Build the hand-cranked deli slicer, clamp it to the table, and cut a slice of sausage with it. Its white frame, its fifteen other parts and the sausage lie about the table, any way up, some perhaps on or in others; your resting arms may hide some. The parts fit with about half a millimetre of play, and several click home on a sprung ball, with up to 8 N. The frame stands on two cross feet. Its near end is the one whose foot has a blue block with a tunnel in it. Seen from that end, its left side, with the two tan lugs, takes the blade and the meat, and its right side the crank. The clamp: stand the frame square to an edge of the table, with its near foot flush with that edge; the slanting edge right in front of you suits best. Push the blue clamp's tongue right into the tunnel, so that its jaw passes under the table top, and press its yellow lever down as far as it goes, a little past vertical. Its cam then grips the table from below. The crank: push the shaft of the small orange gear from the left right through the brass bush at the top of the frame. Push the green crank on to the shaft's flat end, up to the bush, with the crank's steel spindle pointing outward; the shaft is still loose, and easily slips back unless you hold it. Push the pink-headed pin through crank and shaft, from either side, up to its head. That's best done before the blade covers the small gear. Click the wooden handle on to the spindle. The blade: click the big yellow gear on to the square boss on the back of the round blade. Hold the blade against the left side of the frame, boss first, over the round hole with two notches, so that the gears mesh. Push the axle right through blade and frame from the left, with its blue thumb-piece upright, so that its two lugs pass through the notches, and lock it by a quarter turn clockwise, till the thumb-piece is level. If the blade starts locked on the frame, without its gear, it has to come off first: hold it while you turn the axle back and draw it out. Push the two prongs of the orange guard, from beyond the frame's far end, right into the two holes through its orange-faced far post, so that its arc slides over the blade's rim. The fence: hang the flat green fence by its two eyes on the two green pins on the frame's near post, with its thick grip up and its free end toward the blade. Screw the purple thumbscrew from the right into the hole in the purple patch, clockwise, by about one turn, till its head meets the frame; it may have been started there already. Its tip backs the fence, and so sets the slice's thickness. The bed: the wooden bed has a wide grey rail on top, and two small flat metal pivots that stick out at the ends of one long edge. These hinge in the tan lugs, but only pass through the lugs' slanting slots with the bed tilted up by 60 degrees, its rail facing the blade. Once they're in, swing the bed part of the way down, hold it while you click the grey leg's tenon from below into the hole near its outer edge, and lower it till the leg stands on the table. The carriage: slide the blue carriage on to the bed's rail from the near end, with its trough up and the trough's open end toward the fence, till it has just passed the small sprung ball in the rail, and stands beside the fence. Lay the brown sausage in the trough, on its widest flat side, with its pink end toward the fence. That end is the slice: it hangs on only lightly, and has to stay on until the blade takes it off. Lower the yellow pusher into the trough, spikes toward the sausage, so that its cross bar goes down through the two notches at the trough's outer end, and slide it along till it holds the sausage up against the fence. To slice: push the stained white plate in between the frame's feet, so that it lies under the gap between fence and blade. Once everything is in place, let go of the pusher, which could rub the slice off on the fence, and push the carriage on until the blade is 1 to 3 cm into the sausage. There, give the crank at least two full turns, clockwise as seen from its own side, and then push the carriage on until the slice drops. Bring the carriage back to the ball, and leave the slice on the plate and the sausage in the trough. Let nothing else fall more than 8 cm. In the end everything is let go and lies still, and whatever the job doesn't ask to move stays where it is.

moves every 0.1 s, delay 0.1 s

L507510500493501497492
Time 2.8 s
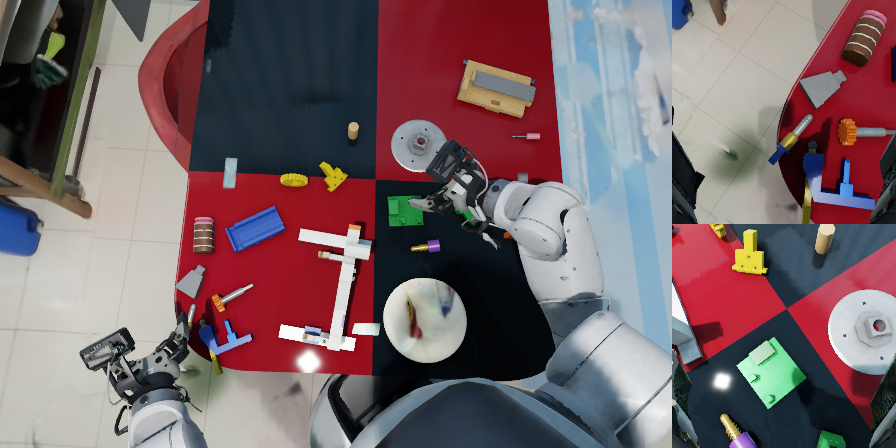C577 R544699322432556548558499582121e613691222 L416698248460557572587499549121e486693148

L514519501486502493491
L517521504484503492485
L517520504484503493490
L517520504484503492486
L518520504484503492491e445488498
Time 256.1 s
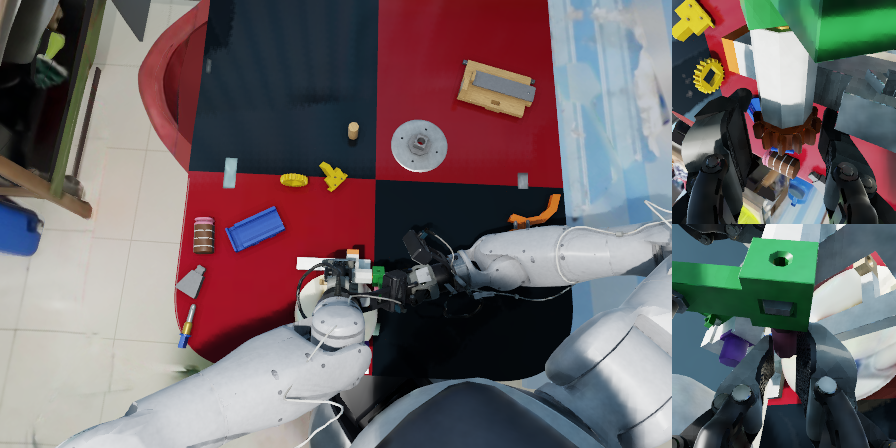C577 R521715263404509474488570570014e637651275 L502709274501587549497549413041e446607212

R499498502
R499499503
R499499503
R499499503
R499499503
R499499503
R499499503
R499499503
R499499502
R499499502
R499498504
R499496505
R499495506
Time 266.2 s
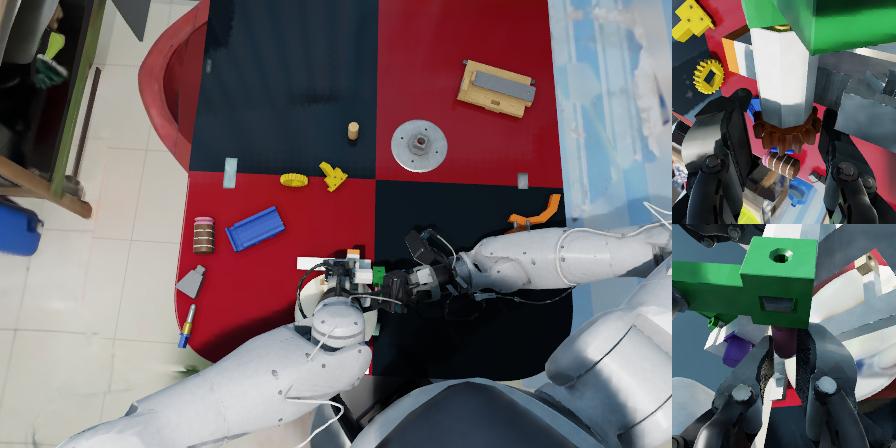C577 R521714262404508475488572569014e637651275 L502709274501587549497549413041e446607212

R501499502499499499490
R502499502499499498490
R502499502501499498490
R501499502503499499490
R500499503
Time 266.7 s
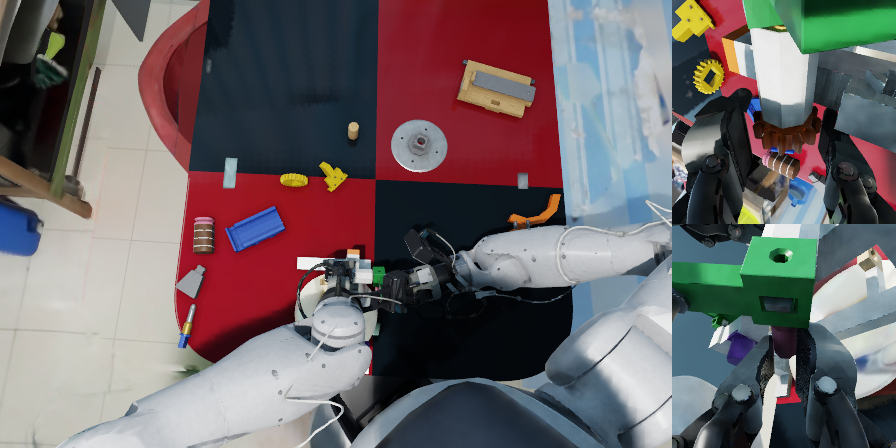C577 R521714262404510473488573568014e637650275 L502709274501587549497549413041e446607212

R500499503501501501490
R500499503
R500499502
R500499502
R500499502
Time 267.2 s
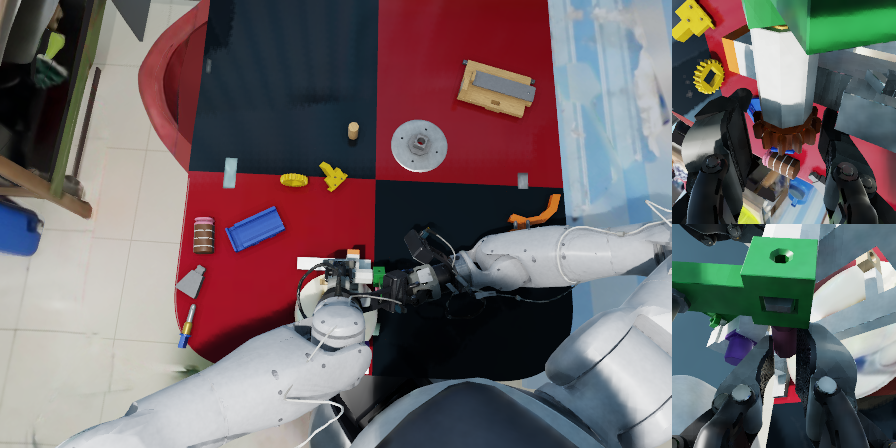C577 R521714262404509474488572568014e637650275 L502709274501587549497549413041e446607212

R500499502
R500499502
R500499502
R500499502
R500499502
hold
R500498503
R500496505
R500496506
R500495507
R500494508
R500500500500500500490
hold
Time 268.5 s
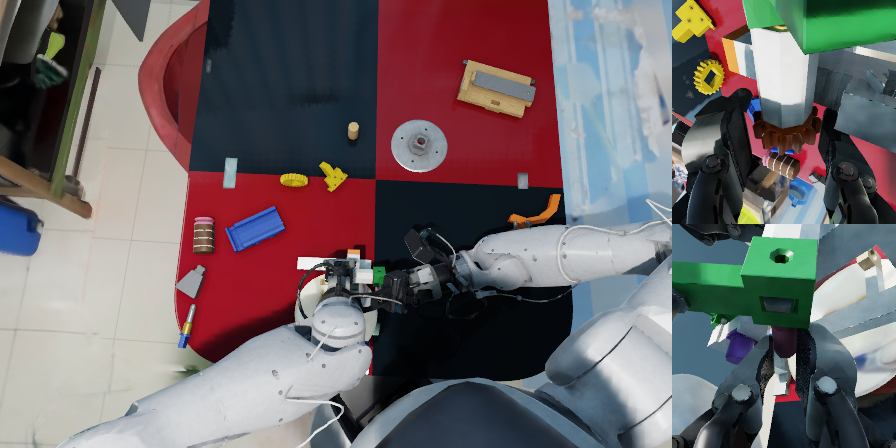C577 R522714262404510473488572568013e637650275 L502709274501587549496549413041e446607212

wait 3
R500500502502501501490
R499500503504502502490
R499499502501502503490
R500498501498502503490
R500498502497501501490
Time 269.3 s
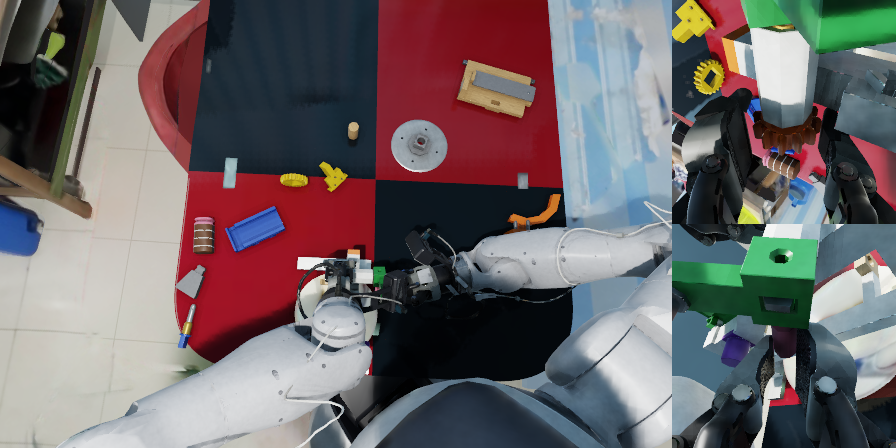C577 R521715263403507475488571570013e637651275 L502709274501587549496549413041e446607212

R501498502496500500490
R501498502497498498490
R501499503499498497490
R500500503502498498490
R500500503503499498490
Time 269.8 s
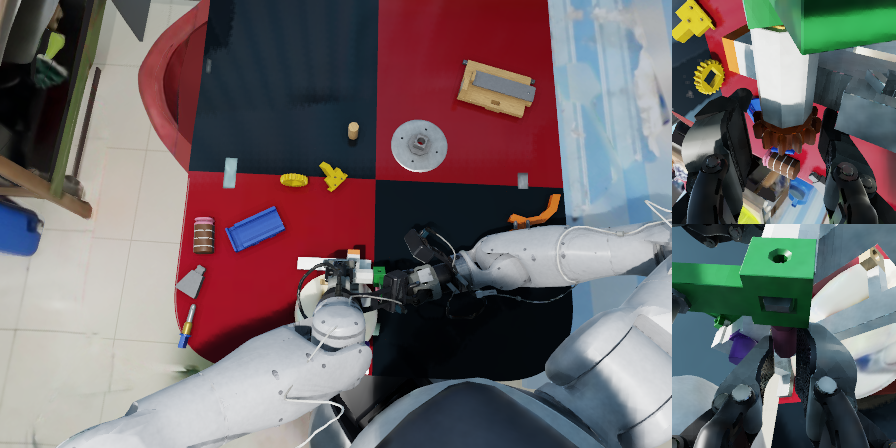C577 R522714262404509472488574567013e637651275 L502709274501587549496549413041e446607212

R499500503504500499490
R499499503505501501490
R499499503502501502490
R500498502498502502490
R500498502
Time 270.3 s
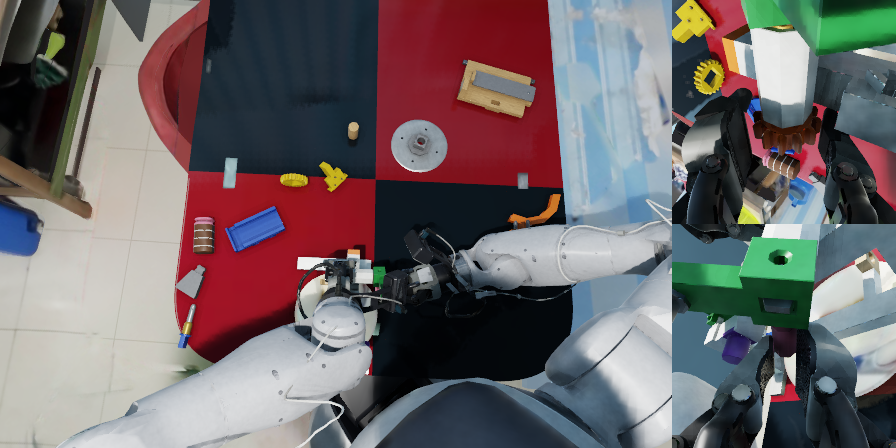C577 R521715262404509473488571569013e637650275 L502709274501587549496549413041e446607212

R500498502
R500498502
R500498502
R500498502
R500498502
R500498502
R500498502
R500499502
R500499502
R500497503
R500496505
R500495506
R500494507
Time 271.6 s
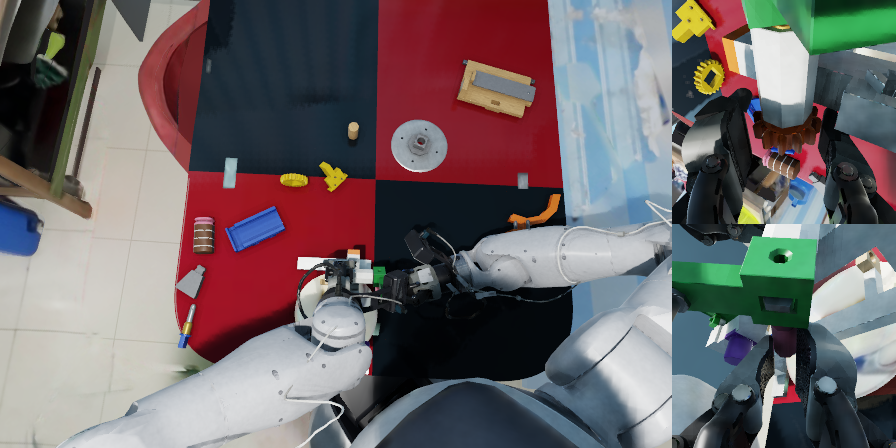C577 R522714262404509474488572569013e637650275 L502709274501587549496549413041e446607212

R499493508
R499492509
R500500500500500500490 L498500500
L498500500
L498501500
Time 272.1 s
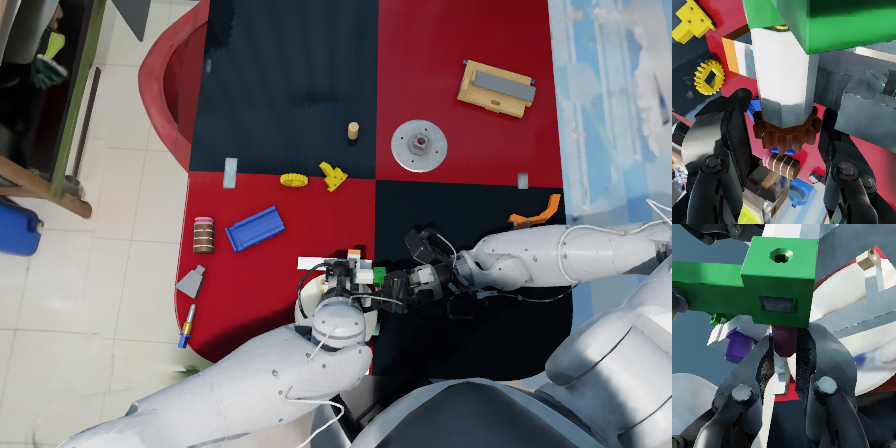C577 R522714262404510473488572568013e637650275 L503709274501587549496549413041e446607212

L498501500
R498499501501502502490 L498500500
R497499502501504504490 L498500500
R497498502498502503490 L498500500
R498498501496500501490 L498500500
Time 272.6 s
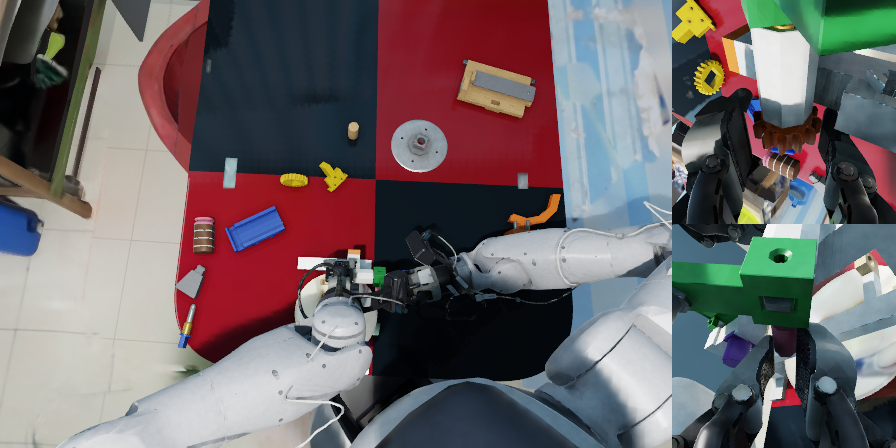C577 R521714262403507475488571569013e637651275 L503709274501587549496549413041e446607212

R499499502497498498490 L498500500
R500499503499497497490 L498500500
R501500503502498497490
R501500504504498498490
R501500504505500499490
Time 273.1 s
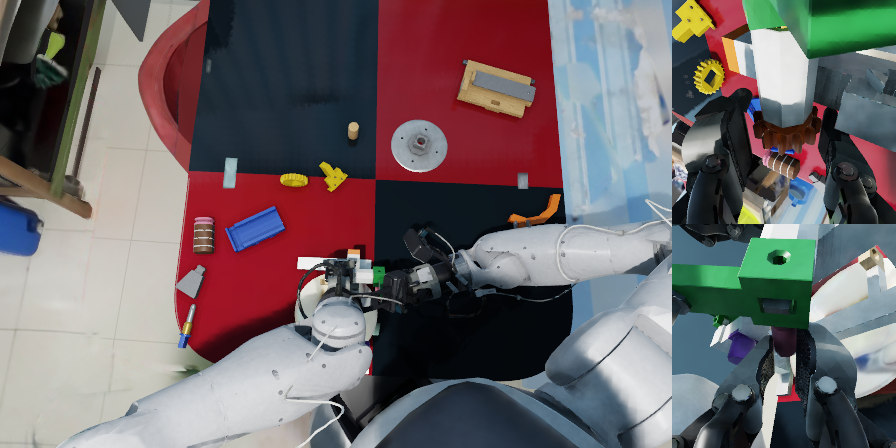C577 R522714262405510471488573567013e637650275 L502709274501587549496549413041e446607212

R500500504505501500490
R500499503503502502490
R499498503502503504490
R499498502499502502490
R499498502496500500490 L498501500
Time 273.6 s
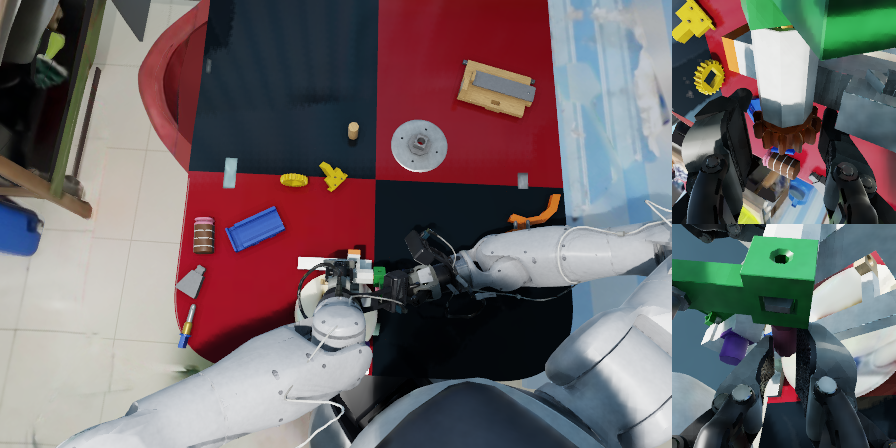C577 R521715263404509474488570571013e637650275 L503709274501587549496549413041e446607212

R499498502 L498501500
R499498503 L498500500
R499498503 L498500500
R499498503 L498501500
R499498503 L498501500
R499498503 L498500500
R499499503 L498500500
R499499503 L498501500
R499499502 L498501500
R499499502 L498500500
R499497504 L498500500
R499496505 L498501500
R499495506 L498501500
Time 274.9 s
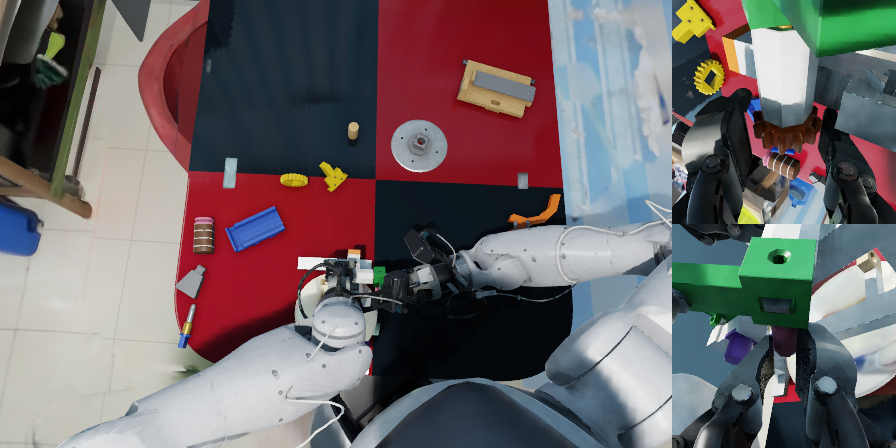C577 R522715262404509473488572568013e637650275 L503709274501587549496549413041e446607212

R499495507 L498500500
R500500500500500500490 L498500500
L498501500
L498501500
L498500500
R500503497 L498500500
R500506493 L498501500
R500509491 L498501500
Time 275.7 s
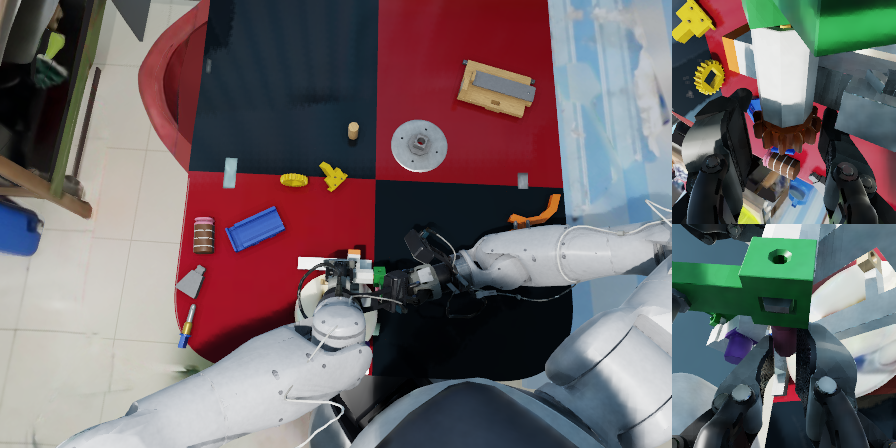C577 R521715262404509473487571569014e637651275 L503709274501587549496550413041e446607212

R501511489 L498500500
R502512487
R502508491
R502507493
R502508492
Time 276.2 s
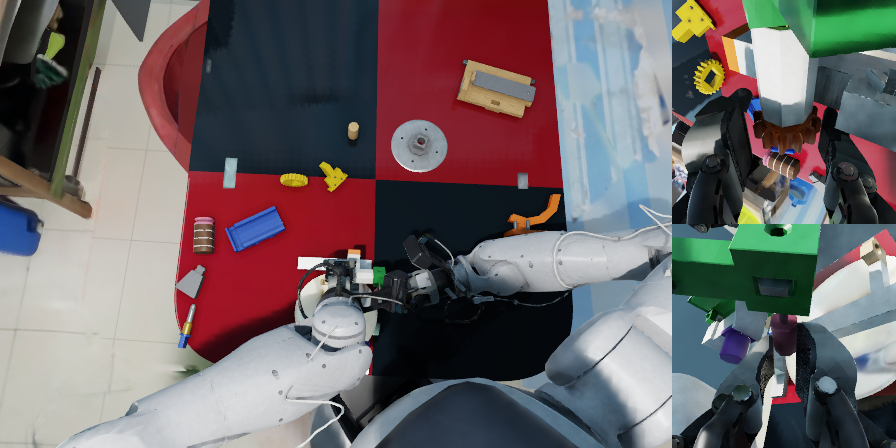C577 R521717260404508474487571569014e637654274 L502709274501587549496550413041e446607212

R502508490
R502508490
R503507492
R503505495
R502504496
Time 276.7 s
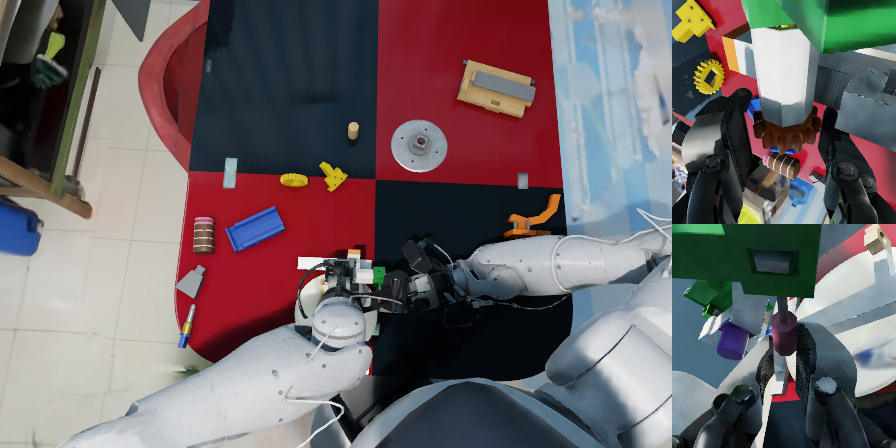C577 R521718258404509473487571569014e636655273 L502709274501587549496550413041e446607212

R502504496
R502504496
R502504496
R502503495
R502503495
R502502497
R502502497
R501502497
R501502497
R501502497
R501502497
R501502497
R501501498
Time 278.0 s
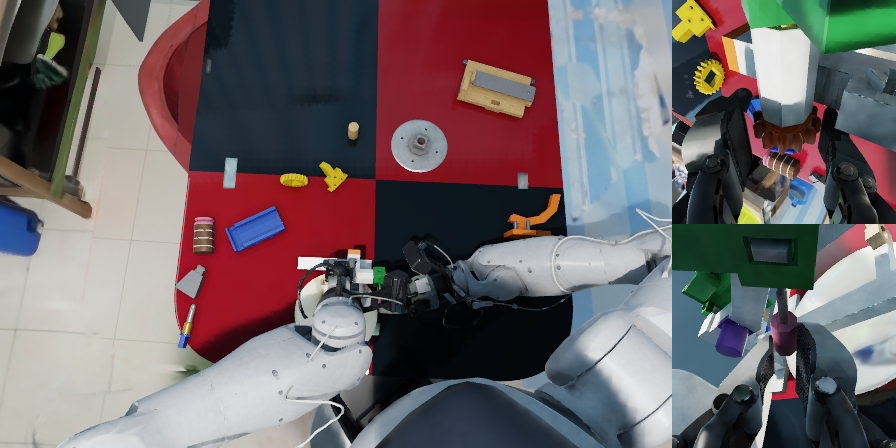C577 R521719258404509473488572569014e636655273 L502709274501587549496549413041e446607212

hold
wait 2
R500501501501500500490
R499502504502501501490
R499502504
R499500504
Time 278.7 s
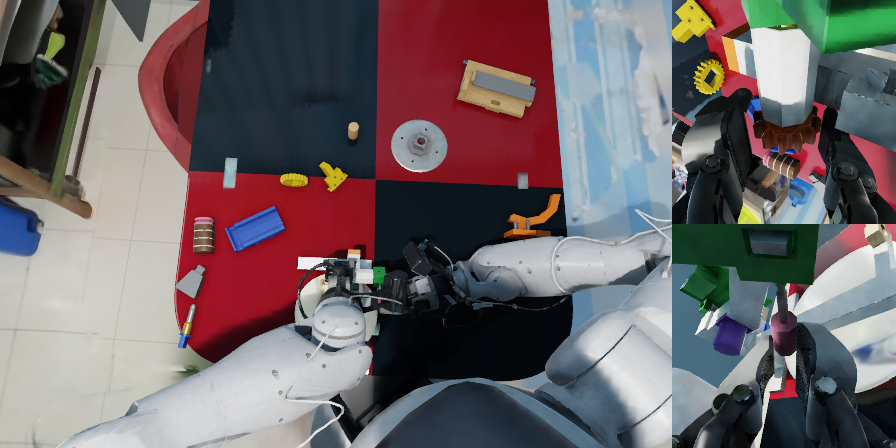C577 R521720258404509473487571569014e636655273 L502709274501587549496549413041e446607212

R499497505
R499495506
R499494506
R499495506
R499495508
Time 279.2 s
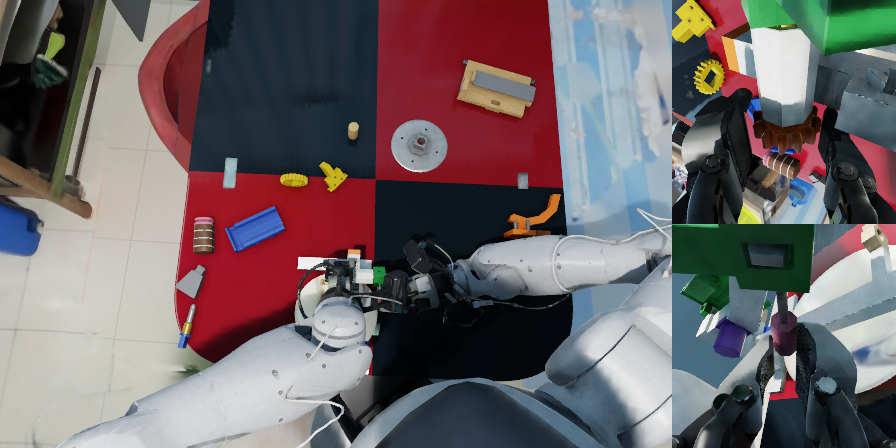C577 R521719259404509473487571569014e637654273 L502709274501587549496550413041e446607212

R499494508
R499494509
R499495507
R499495507
R499495508
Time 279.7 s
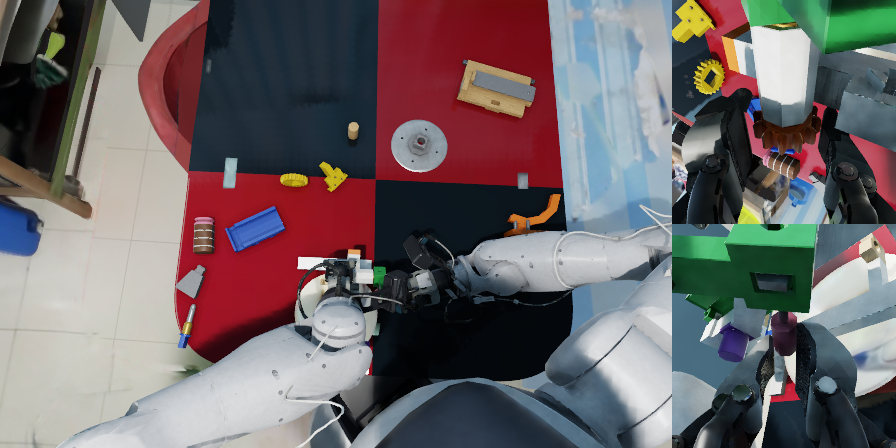C577 R521717260404509474487571569013e637653274 L502709274501587549496549413041e446607212

R500495508
R499495508
R499494509
R499494509
R499495508
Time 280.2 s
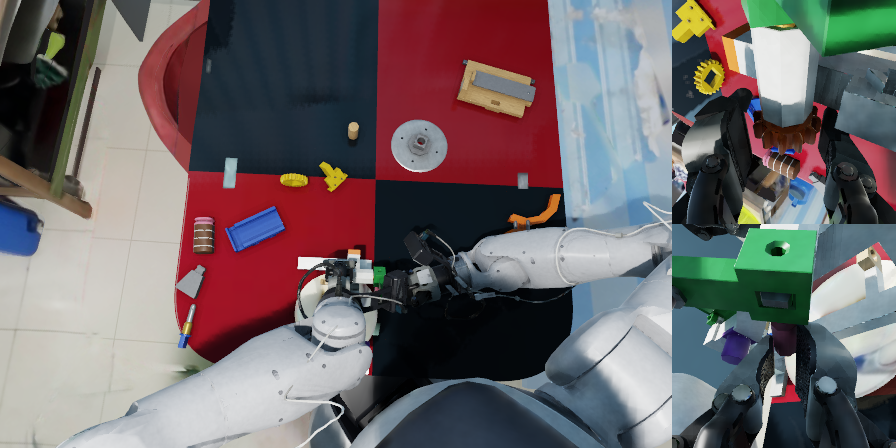C577 R521715262404509473487571569013e637651275 L502709274501587549496549413041e446607212

R499495508
R499494508
R499493510
R500500500500500500490 L498501500
L498501500
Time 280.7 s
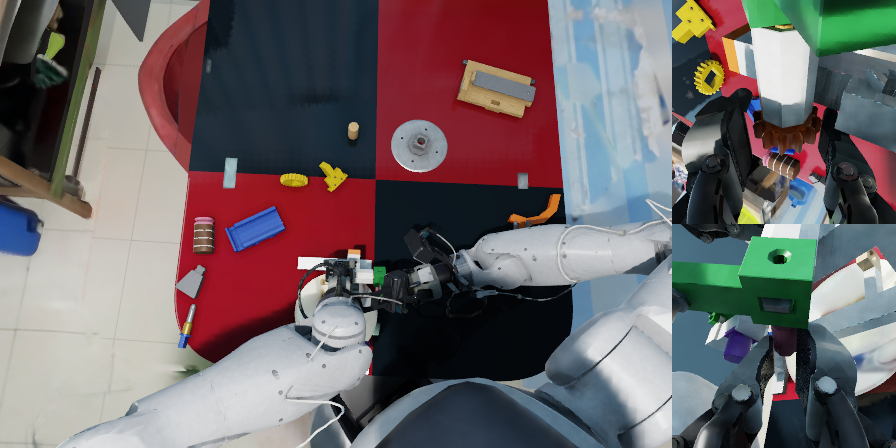C577 R522715262404510472488571569013e637650276 L503709274501587549496549413041e446607212

L498501500
L498501500
R500500501 L498501500
R500500502 L498501500
R499501502 L498501500
R499501503501501501490 L498501500
R499500504 L498501500
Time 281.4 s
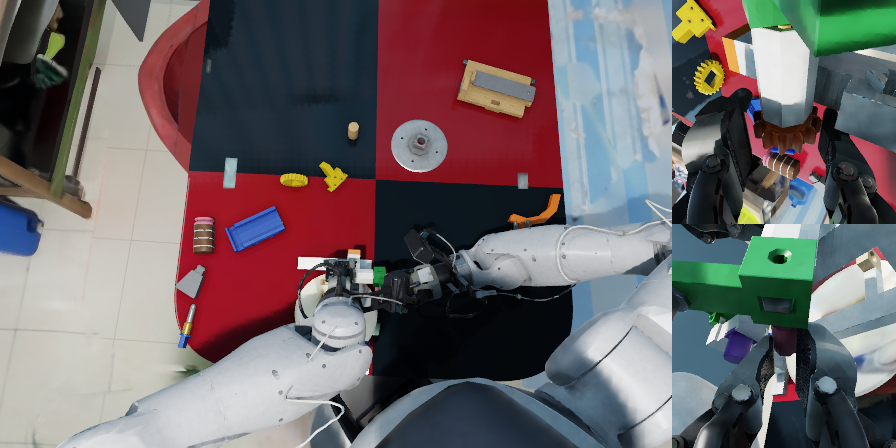C577 R522715262404509473487571569013e637650275 L503709274501587549496549413041e446607212

R500498506 L498501500
R500497507 L498501500
R500496508 L498501500
R500500500500500500490 L498501500
L498501500
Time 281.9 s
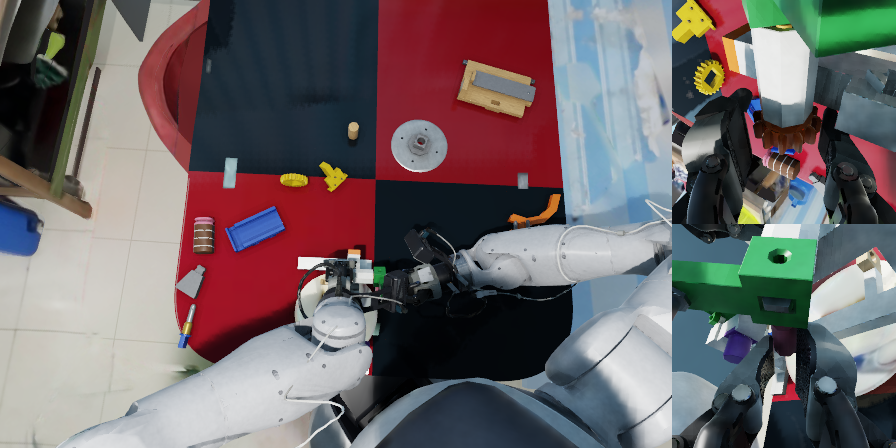C577 R522715262404509473487571569013e637650275 L503709274501587549496549413041e446607212

L498501500
L498501500
R500500502501500500490 L498501500
R501501503503500499490 L498501500
R500501503503501500490 L498501500
R499500503502502502490 L498501500
R499499503499502502490 L498501500
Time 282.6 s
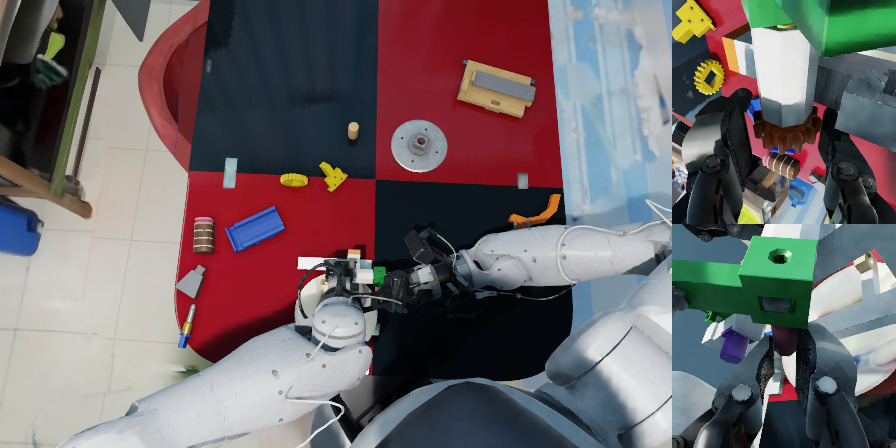C577 R522715263404509474487569571013e637650275 L503709274501587549496549413041e446607212

R500499503498502501490 L498501500
R500499503497501500490 L498501500
R501499503497501500490 L498501500
R501500503499500499490 L498501500
R502500504499499498490 L498501500
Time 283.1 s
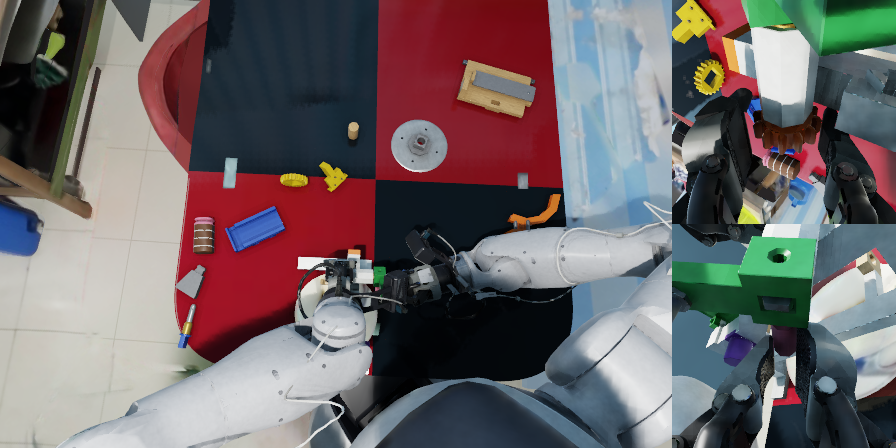C577 R522715262404508474487572568013e637651275 L503709274501587549496549413041e446607212

R502500504501498498490 L498501500
R501500504503499498490 L498501500
R500500504503501500490 L498501500
R499500504 L498501500
R500500504 L498501500
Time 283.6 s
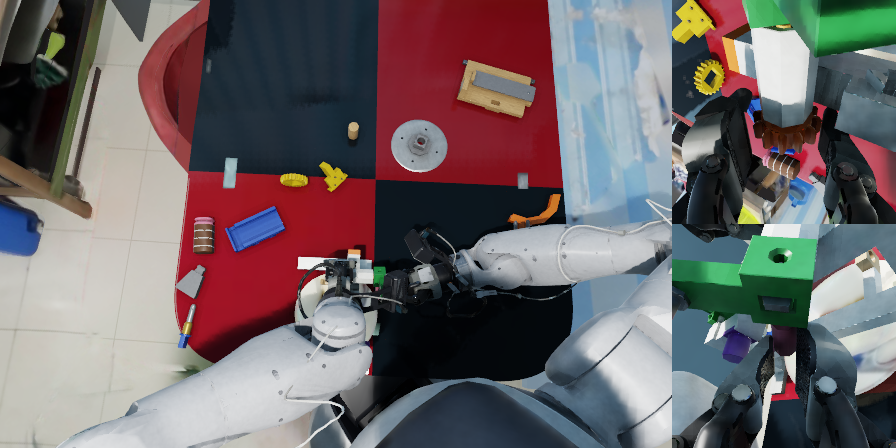C577 R522715263404510473488571570013e637650276 L503709274501587549496549413041e446607212

R500500503 L498501500
R500500503 L498501500
R500500504 L498501500
R500500504 L498501500
R500500503 L498501500
R500500503 L498501500
R500500504 L498501500
R500500504 L498501500
R500499504 L498501500
R500498505 L498501500
R500496507 L498501500
R500496507 L498501500
R500495509 L498501500
R500500500500500500490 L498501500
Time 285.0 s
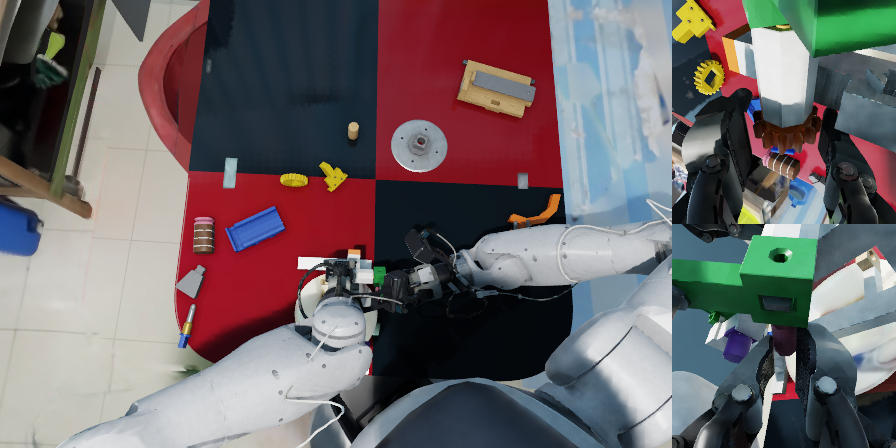C577 R522715262404510473488571569013e637650276 L503709274501587549496549413041e446607212

L498501500
L498500500
L498500500
R499500502502501501490 L498501500
R499501504504503502490 L498501500
R499500503501503502490 L498501500
R500499503498502502490 L498500500
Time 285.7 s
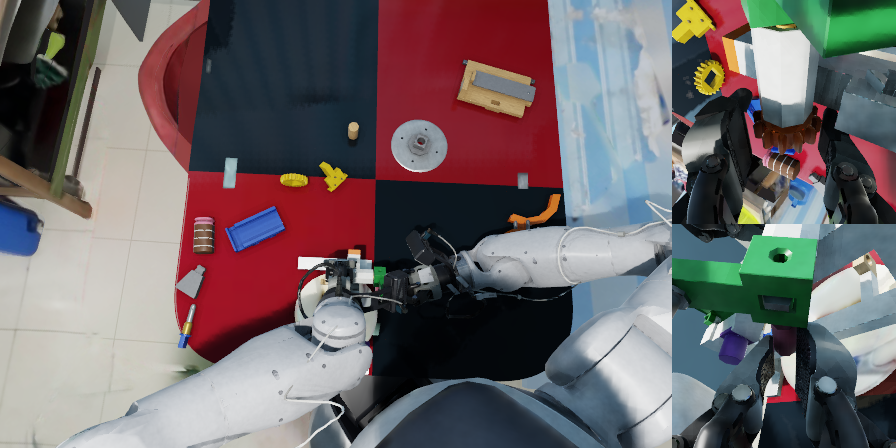C577 R522715263404509475488569571013e637650275 L503709274501587549496549413041e446607212

R500499503497501501490 L498500500
R500499503496500500490 L498501500
R501500503497499498490 L498501500
R501500504499498497490 L498501500
R501501504502498498490 L498500500
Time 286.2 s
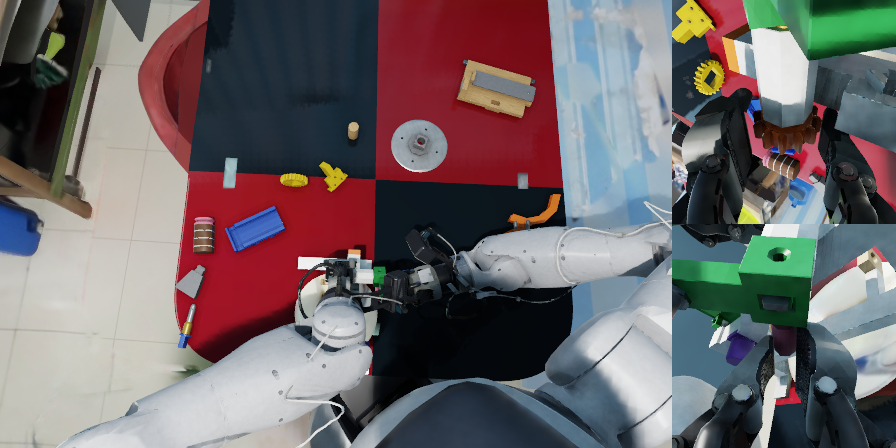C577 R522714262404508473487573567013e637651275 L503709274501587549496549413041e446607212

R500501505504499498490 L498501500
R499501505504500499490 L498501500
R499500504505501500490 L498501500
R499500504502502501490 L498501500
R500499503498502501490 L498501500
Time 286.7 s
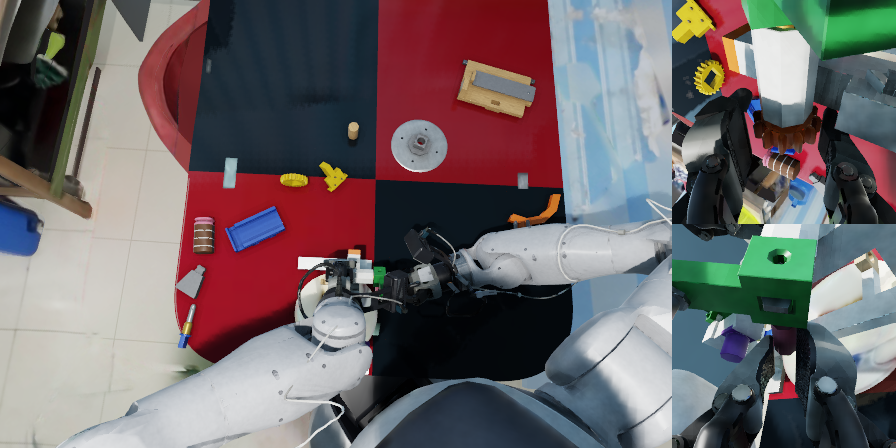C577 R522715263404511473488570571013e637650276 L503709274501587549496549413041e446607212

R500499503 L498501500
R500499504 L498501500
R500500504 L498501500
R500500504 L498501500
R500500504 L498501500
R500500504 L498501500
R500500504 L498501500
R500500504 L498501500
R500500504 L498500500
R500499504 L498500500
R500498506 L498501500
R500496507 L498501500
R500496508 L498500500
